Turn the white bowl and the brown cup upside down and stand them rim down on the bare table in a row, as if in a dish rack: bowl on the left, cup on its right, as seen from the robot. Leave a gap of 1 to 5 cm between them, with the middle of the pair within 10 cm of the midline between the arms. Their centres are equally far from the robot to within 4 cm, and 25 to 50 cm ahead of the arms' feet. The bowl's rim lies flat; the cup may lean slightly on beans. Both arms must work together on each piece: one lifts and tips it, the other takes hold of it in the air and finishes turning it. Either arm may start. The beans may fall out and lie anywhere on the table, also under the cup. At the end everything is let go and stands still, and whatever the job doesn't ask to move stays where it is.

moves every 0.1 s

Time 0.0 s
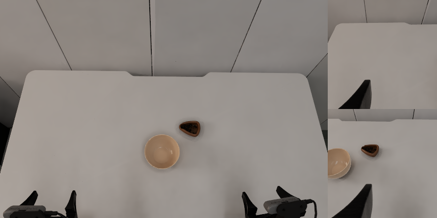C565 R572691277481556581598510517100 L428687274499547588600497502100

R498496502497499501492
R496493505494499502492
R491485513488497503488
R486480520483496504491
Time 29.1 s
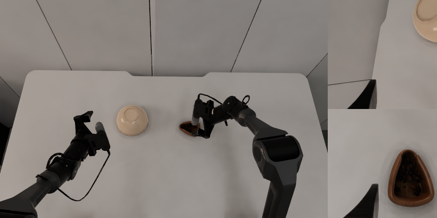C565 R535743347451587505519505598087 L443716339515556582523579443088

R500505505 L505479505508501498500
R500505505 L505479505508501498500
R500504504 L504482505507501498500
R500502503 L503488504505501498500
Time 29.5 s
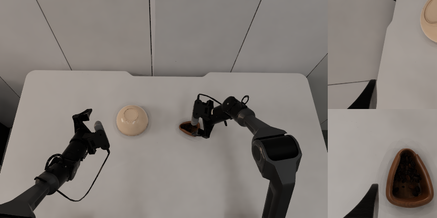C565 R535744348452587506519504598087 L443712340515551585524581447088

L503493503
L502496501
L501498501
hold
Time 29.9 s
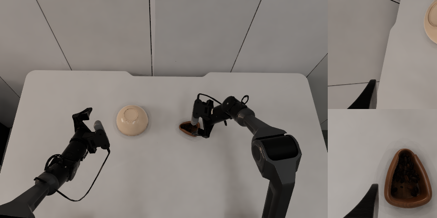C565 R535744348452587506519503598087 L443711340516550585524582448088

hold
hold
hold
R497504500
R495507501
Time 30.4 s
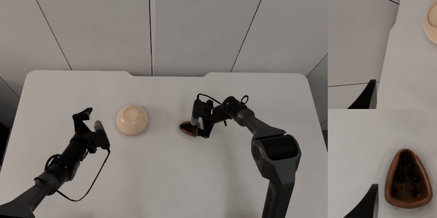C565 R534745348452588506518504598087 L443711340516550585524582448088

R489516501
R486520502
R488517503500500501500
R490515503
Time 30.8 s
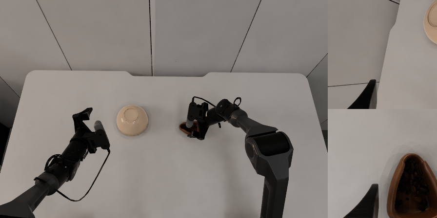C565 R531751348452588506518503598087 L443711340516550585524582448088

R491512503
R491512502
R492510501
R494508501500500500500
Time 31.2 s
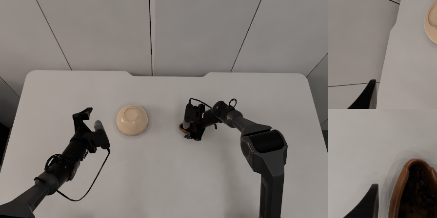C565 R529755349452588505517503598087 L443711340516549585524582448088

R496505502
R496505502
R495506501
R495507500
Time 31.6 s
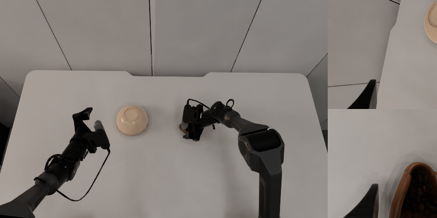C565 R527757349453588505517503599087 L443711340516549585524582448088

R496505500
R498502501
hold
hold
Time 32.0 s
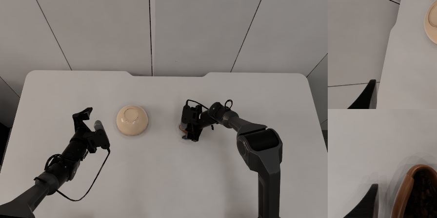C565 R527758349453588505517503599087 L443711340516549585524582448088

hold
hold
R499499500500500501460
R500499500500500501460
R500500500500500500460
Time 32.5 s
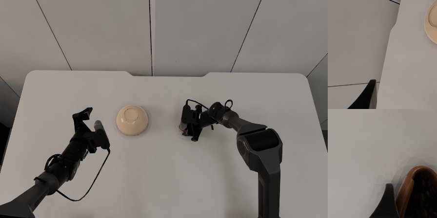C565 R526758349452588506517503599059 L443711340516549585524582448088

R500500499499500500460
R500500499499500500460
R501500500499500500460
R501494498
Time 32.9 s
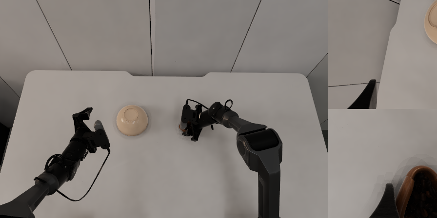C565 R526758349452587506517503598059 L443711340516549585524582448088

R500487497499501500490
R500480492495504502490
R500473488493508503490
R499478482488512505490
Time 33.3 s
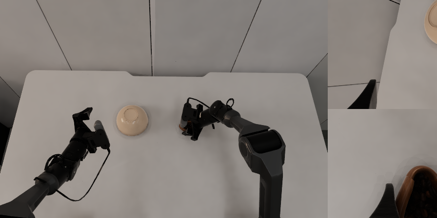C565 R526753348451587504523508597059 L443711340516549585524582448088

R498485480485515505490
R497490479484517506490
R497491481483519507490
R495491483483520507490
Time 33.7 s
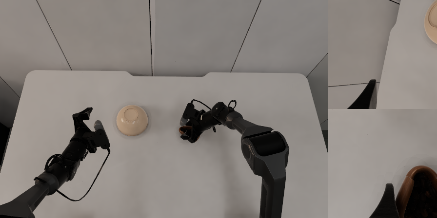C565 R525751341446584498542528586059 L443711340516549585524582448088

R495491484483520507490
R494491485483519507490
R494491485482519507490
R493490486482519507490
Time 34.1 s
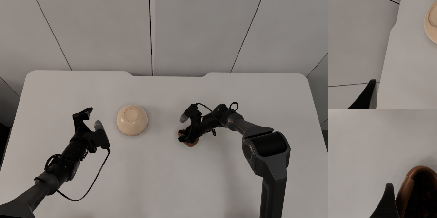C565 R523750338442581495555544571059 L443711340516549585524582448088

R493490487482519507490
R492490487482518507490
R492490487481518507490
R492491488481518507490
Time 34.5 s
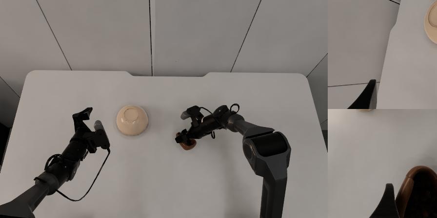C565 R521749335436577492565559548059 L443711340516549585524582448088

R492491488481518507490
R492492488480518507490
R492492488480517507490
R492492489479517506490
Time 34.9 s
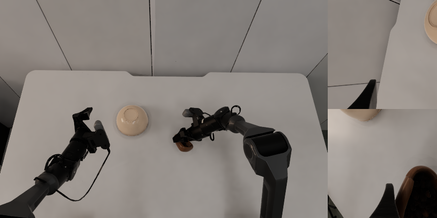C565 R518747333430571491568570522059 L443711340516549585524582448088

R492493489479517506490
R492494489478517506490
R492495489478516507490
R492495490478516507490 L510502499500501498500
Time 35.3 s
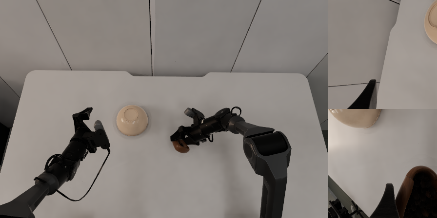C565 R516745331425566490566575494059 L444711340516549585524582448088

R492495490478516506490 L519503499499503496500
R493494491479515506490 L531505497498506492500
R494495492481513505490 L539506495498507489500
R494495493483511505490 L542506494498508489500
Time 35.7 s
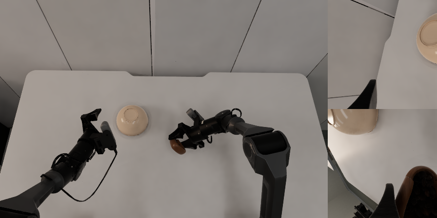C565 R514744330421561490560573469059 L453713340525549583528579445088

R495495494484510505490 L544506491497509489506
R495495493484510505490 L544507489496509488506
R495495493484510505490 L545507487496510488500
R496496494488507504490 L533505490497507491500
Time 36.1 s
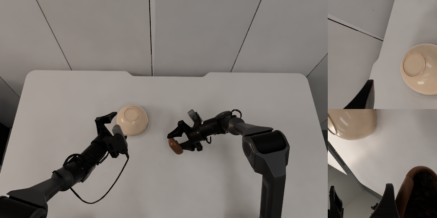C565 R512743330418557490554569452059 L466715337539549578532572439093

R497496494488507504490 L532504488497507491500
R497496495487507505490 L535505486495508491500
R496495495484509505490 L541507482494509490500
R497496495487507504490 L531505486496507492500
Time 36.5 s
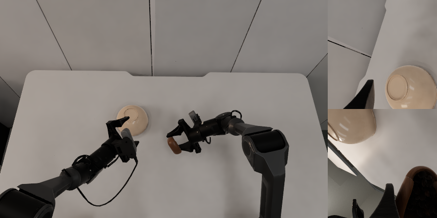C565 R511742329416553491547563439059 L479718332551548571534565432093

R496495495487507504490 L530505484495507492500
R496495495487507505490 L532506480494508491500
R496495495485508506490 L537508476492509490500
R497496495488506505490 L527505482495507493500
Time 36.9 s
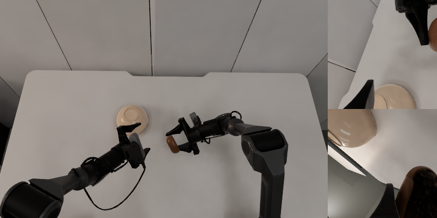C565 R510742329414550491541558430059 L487720328560547564534558426093

R497495496489506504490 L523504483495506494500
R497495496489506504490 L521504483495506495500
R498496496489505504490 L521504483494506495500
R498496495490505504490 L519504484495505495500
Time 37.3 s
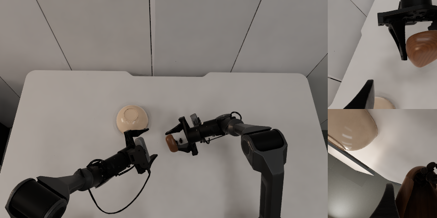C565 R509741330413548492536552422059 L494722323566547558533551421093

R498496495491504504490 L516502487496504496500
R499496496493503503490 L512501490497503497500
R499497496493502503490 L510501491498503497500
R499497496494502503490 L509502492498503498500
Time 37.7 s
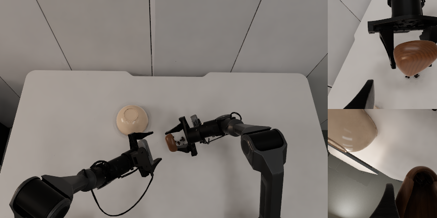C565 R509741330412546492533548419059 L497723320569547555533547418093

R499497496494502503490 L509501491498503498500
R499496497495502503490 L508501491498503498500
R499496497494502503490 L508501491498503498500
R499497497495502503490 L506501493499502499500
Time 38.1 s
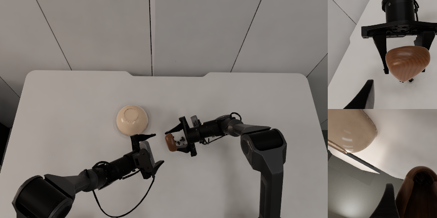C565 R508741330411546492531546416059 L499723319571547552532545416093

R500497497496501502490 L504501495
R500497497497501502490 L503500497
R500497497498501502490 L502500498
R500497497 L502500498
